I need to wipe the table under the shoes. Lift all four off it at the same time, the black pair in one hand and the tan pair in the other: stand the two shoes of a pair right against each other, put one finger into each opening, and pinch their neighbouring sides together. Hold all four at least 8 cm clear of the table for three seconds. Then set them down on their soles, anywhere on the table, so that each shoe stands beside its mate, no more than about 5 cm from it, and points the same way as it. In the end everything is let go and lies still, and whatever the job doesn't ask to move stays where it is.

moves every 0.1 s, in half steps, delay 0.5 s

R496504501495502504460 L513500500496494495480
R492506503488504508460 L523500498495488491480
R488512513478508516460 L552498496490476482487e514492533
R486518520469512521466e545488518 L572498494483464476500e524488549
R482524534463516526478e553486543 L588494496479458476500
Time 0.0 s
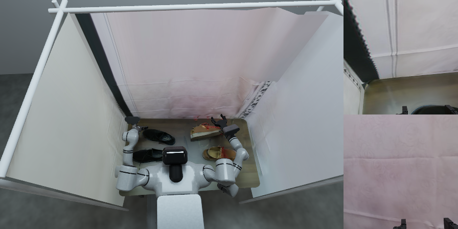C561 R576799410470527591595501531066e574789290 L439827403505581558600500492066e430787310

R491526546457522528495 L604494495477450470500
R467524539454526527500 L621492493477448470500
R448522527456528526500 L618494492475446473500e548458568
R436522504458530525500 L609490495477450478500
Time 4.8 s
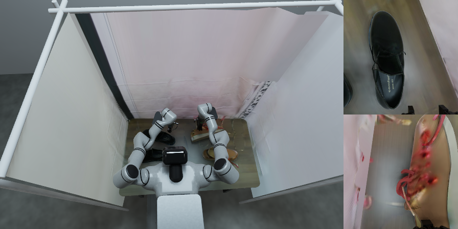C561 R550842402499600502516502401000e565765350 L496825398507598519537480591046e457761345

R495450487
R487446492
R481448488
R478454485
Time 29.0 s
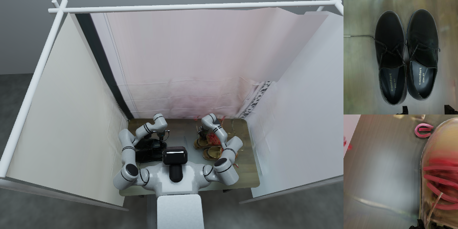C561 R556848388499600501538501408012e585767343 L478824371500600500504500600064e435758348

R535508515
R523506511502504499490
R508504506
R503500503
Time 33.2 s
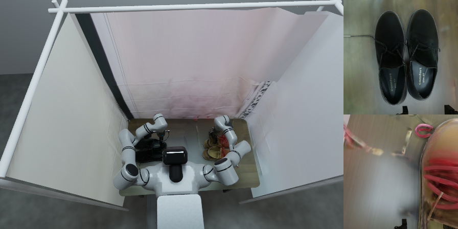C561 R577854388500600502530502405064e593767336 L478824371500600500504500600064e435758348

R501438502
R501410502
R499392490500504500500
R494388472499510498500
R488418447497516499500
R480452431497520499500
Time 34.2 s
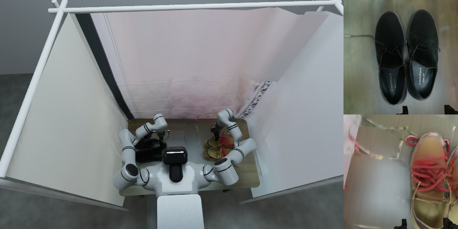C561 R574826383500600502522502402064e599760337 L478824371500600500504500600064e435758348

R495500487e520478497
R504496499
hold
hold
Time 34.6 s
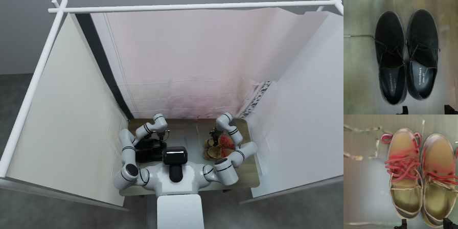C561 R570823370500600499509499400064e601760334 L478824371500600500504500600064e435758348

hold
R507508502 L494508496
R513518502 L487516494
R529538504502504499500 L470534487
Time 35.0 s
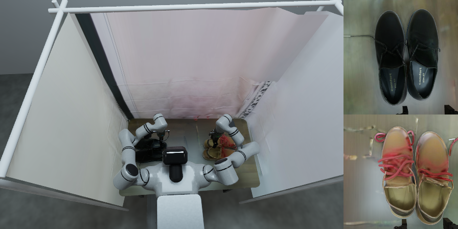C561 R570823369500600499508499400064e603759333 L478824371500600500504500600064e435758348

R538552506e516506469 L460550482
R532566501e511512471 L462566484498500501500
R527572503501504497500 L470574487e472530468
R511570500 L484572491
R502564499 L494566496
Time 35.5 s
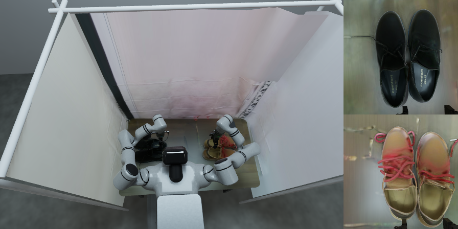C561 R574828370499600500508500400064e604761330 L475829369500600500504500600064e431761345

R498556501 L503556497
R500550500 L503550497
R498538501 L503540497
R497530499 L503532497
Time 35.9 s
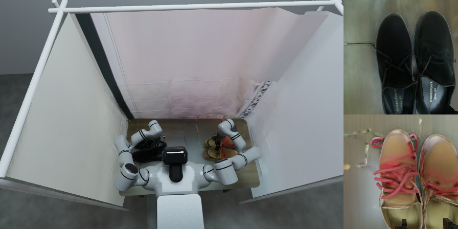C561 R578842370500600500506500400064e604764325 L469843367500600500504500600064e427767340

R498520501 L503522497
R500514500 L503514497
R501508502 L503506497
L503502497
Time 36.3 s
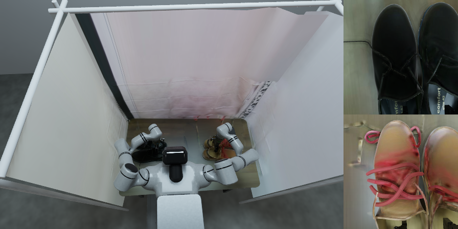C561 R578851370500600500506500400064e602767323 L469852367500600500504500600064e427770337

hold
hold
hold
hold
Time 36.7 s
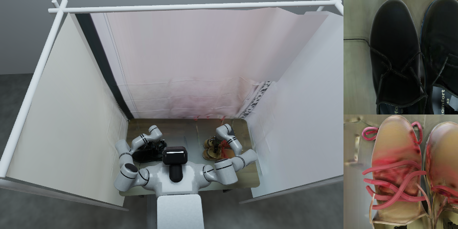C561 R578854370500600500506500400064e601769323 L469855367500600500504500600064e427771336

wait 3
R510500499498500501460 L494502500500502500460
R519500500499498503460 L487502500500502500460
R524498502501500502460 L479500501500500500460
R528498501500502500468 L475500502500500500466
R527498503499502498479 L478500504500498500478
R524498502499502498479 L480500505501498502487
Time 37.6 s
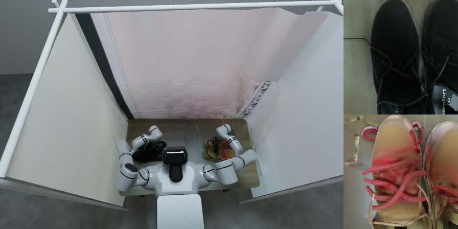C561 R579854370500600499507499400051e602769323 L469855366500600499505501600052e427771336

R511498502502500499479 L480500505501498504487
R507498502 L486500503501498502487
R507498502 L488500502
R507498502 L489500504
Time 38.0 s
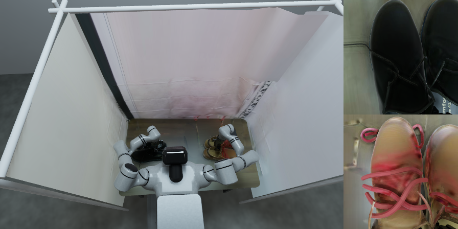C561 R583855370499600499507499400022e603768322 L467855366502600499506501600013e425771335

R508490504 L486492503
R508484504 L484484503
R507472502 L488468502
R507460502 L491454505
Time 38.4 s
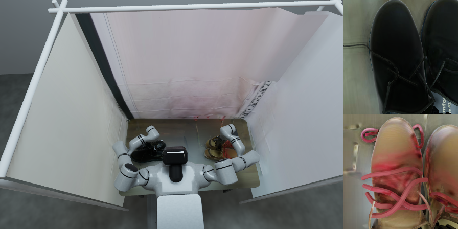C561 R584855370499600499507499400022e604767321 L466855366502600499506500600013e424771334

R514444504 L488438508
R516434503 L485424512
R518420504 L485412522
R522410503 L484404533
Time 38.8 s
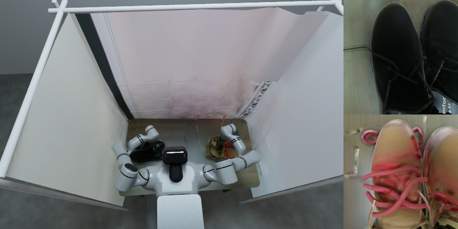C561 R585852370499600499507499400021e605765321 L464852366500600499505501600013e422770335

R525404504 L490402548
R527404503e516456515 L492404554e513440542
R522410503e512456517 L492410556
R520418502 L493414551
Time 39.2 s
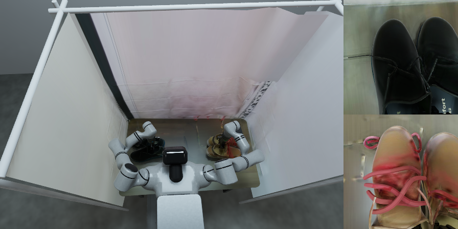C561 R588839370499600499506499400021e609760322 L461838368500600498505502600013e420764339

R516428503 L497424546
R516436503 L498434541
R511450502 L498446530
R509458501e511450502 L499454526e503446514
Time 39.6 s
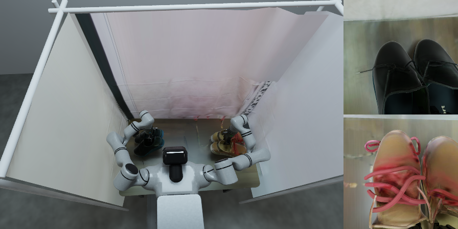C561 R593820371499600500506500400021e612751324 L458819377500600498505501600013e421753346

R506470500e512452498 L502468518e499454509
R508478504 L500474519
R503490503 L501486510
R498496501 L504494505
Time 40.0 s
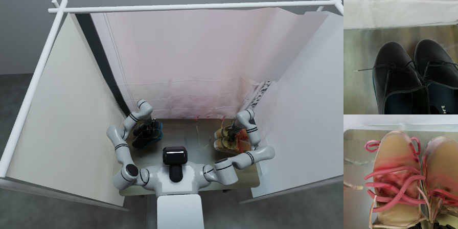C561 R596807371499600500506500400021e615743326 L457806385500600499504501600013e423743351

R498496501 L503496503
R498496501 L503496503
L503496503
L503496503
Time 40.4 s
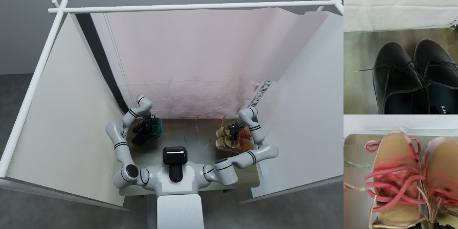C561 R597803371500600500506500400021e616737326 L457802387500600499505501600013e423737352

L503496501
hold
hold
hold
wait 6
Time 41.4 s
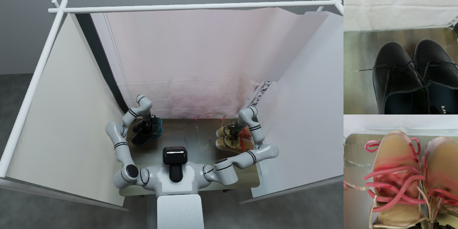C561 R597803371499600500507500400021e616737326 L457802387500600499505501600013e423736352

hold
hold
hold
hold
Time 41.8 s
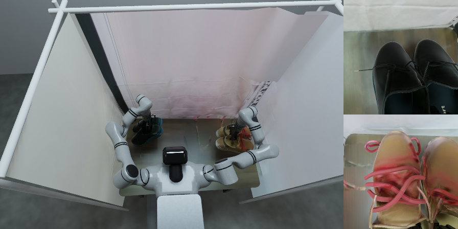C561 R597803371499600500507500400021e616737326 L457802387500600499505501600013e423736352

hold
hold
hold
hold
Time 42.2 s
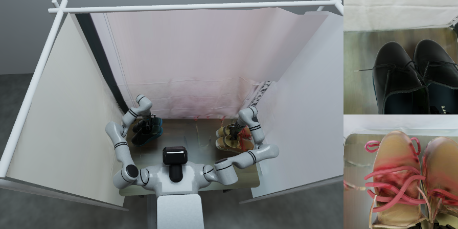C561 R597803371499600500507500400021e616737326 L457802387500600499505501600013e423736352

hold
hold
hold
hold
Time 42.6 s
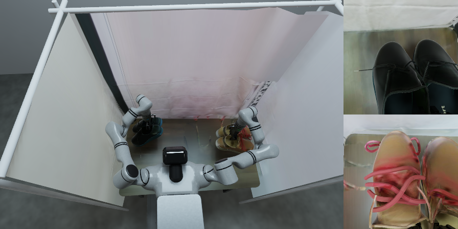C561 R597803371499600500507500400021e616737326 L457802387500600499505501600013e423736352

hold
hold
hold
hold
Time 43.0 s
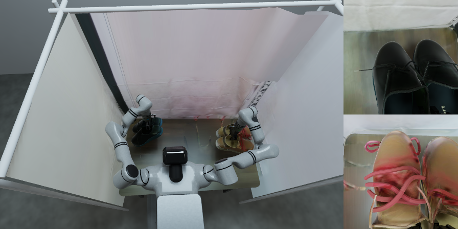C561 R597803371499600500507500400021e616737326 L457802387500600499505501600013e423736352

hold
hold
hold
hold
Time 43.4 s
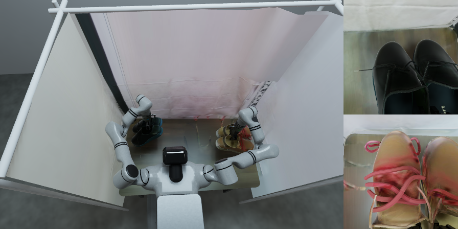C561 R597803371499600500507500400021e616737326 L457802387500600499505501600013e423736352

hold
hold
hold
hold
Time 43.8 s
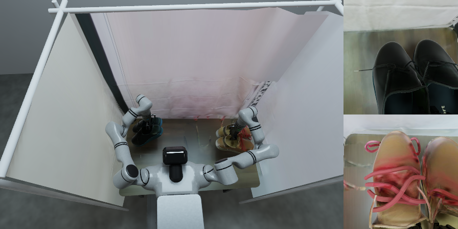C561 R597803371499600500507500400021e616737326 L457802387500600499505501600013e423736352

hold
R500510500 L496510499
R500518500 L491520499
R500540500 L480544497
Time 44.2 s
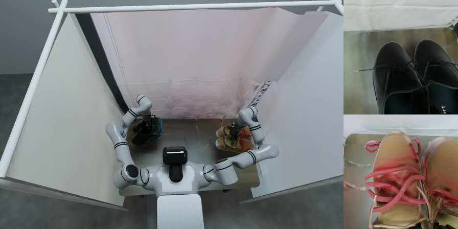C561 R597803371499600500507500400021e616737326 L457802387500600499505501600013e423737352

R500556500 L472564493
R499574498e497532491 L466582489
R500586500e494538489 L464592489499498503490
R498586501498502501490 L505588490
R496584499 L545576490
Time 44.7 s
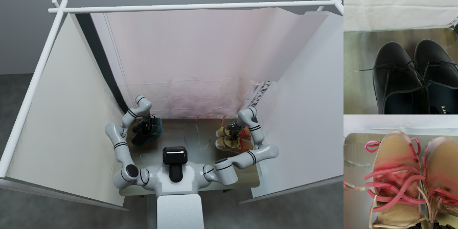C561 R597807371500600500507500400021e616740325 L455805388501600500505500600013e421739351

R487578498 L576566492
R478572497 L574558493
R470560498 L568556495
R465554498 L564556494
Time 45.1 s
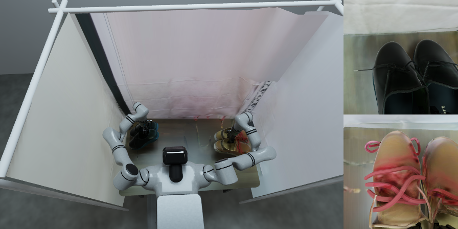C561 R597825371500600499506499400021e614748323 L451824386498600500503500600013e420749348

R465548498 L556554495
R468544499 L549554493
R475540501 L543550495
R479538501 L537546497
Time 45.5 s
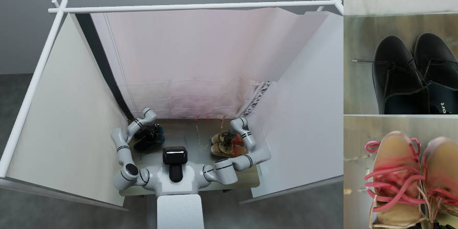C561 R594837371500600499506499400021e612754322 L463835385499600500503500600014e427754348

R483534500 L531540497
R485532499 L528534496
R489526500 L525528498
R491520499 L521524499
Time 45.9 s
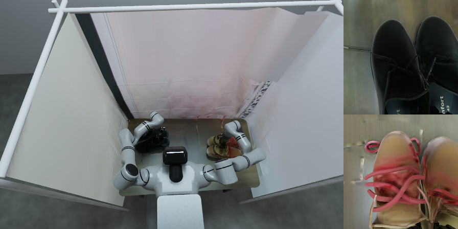C561 R588846371499600499506499400021e608760323 L471845385498600499503501600014e436759348

R496514499 L519518500
R496512499 L515512499
R497508499 L513508500
R499504498 L510504499
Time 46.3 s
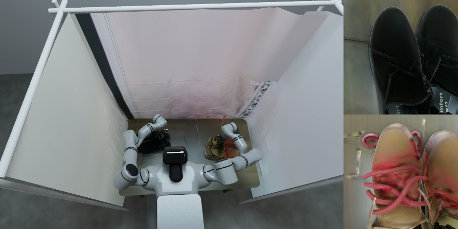C561 R585852371499600499506499400021e606763323 L475852384498600499503501600014e440761347

L510504499
L508504499
L506504498
L506502498
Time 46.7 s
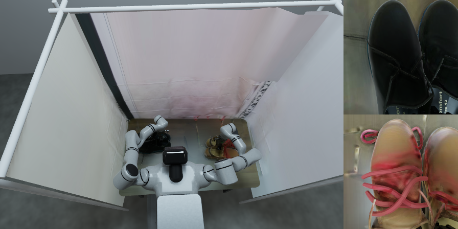C561 R584853371499600499506499400021e605764323 L476854385498600499503501600013e442762347

L504502499
hold
hold
hold
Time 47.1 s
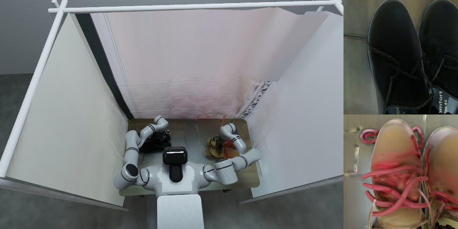C561 R584853371499600499506499400021e605764323 L476854385499600499503501600013e443762347

R500502500499500498540 L504500499499502498540
R500502500499500498540 L504500499499502498540
R498500501500500500537 L497500499500498500540
R499500498500500500517 L494500500499498503525
R499500498500500500505 L494500500499500503512
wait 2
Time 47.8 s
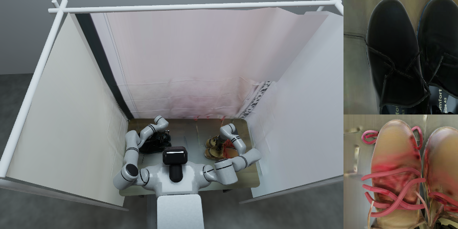C561 R584854371500600499506499400048e605765323 L478855385500600500505500600040e443762347

hold
hold
hold
hold
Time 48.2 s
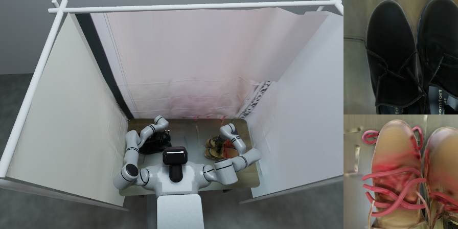C561 R584854371500600499506499400064e605765323 L477854385500600500504501600064e443762347

R500490500 L500490500
R498478501 L502478499
R498452501 L503452503
R496432501 L503432503501500497500
R492420503 L508418506
R486412503 L512412504
R478422504 L523420505
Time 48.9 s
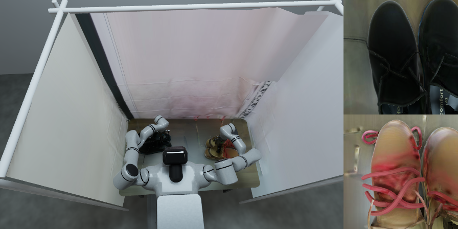C561 R584852370500600499506499400064e606763323 L478853384499600499505501600064e442761347

R473434503 L527432505
R473448501 L525448504
R477458502e492492520 L522458503
R485472501e494496513 L514472504
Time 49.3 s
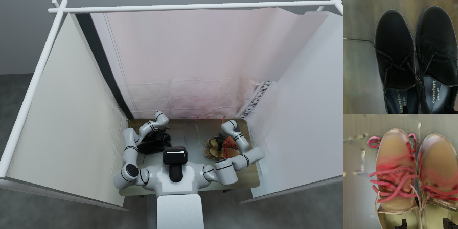C561 R582836370500600499505499400064e608758326 L480837383501600499504501600064e441756350

R487482500 L508480504
R494492500 L501490504
R497496503 L501496502
hold
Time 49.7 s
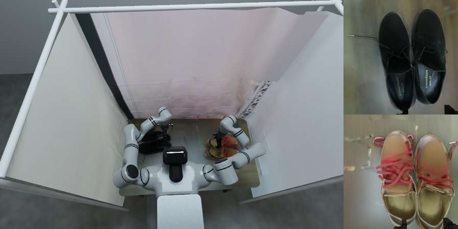C561 R577825370501600499506499400064e608754330 L485826384500600499505501600064e444750353

hold
hold
hold
hold
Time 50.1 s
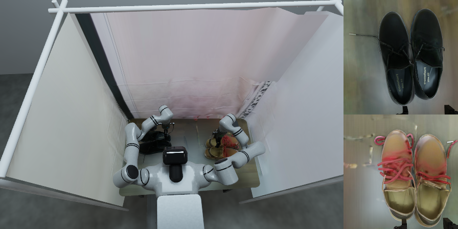C561 R576823370500600499506499400064e607754331 L486824384500600499505501600064e445748353

hold
hold
hold
hold
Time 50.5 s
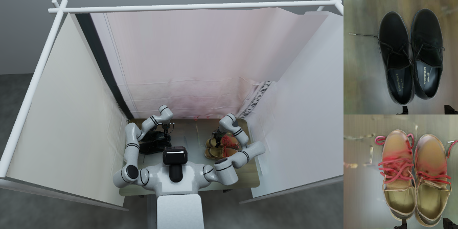C561 R575823370500600499506499400064e607754332 L486823384500600499505501600064e445748353

hold
hold
hold
hold
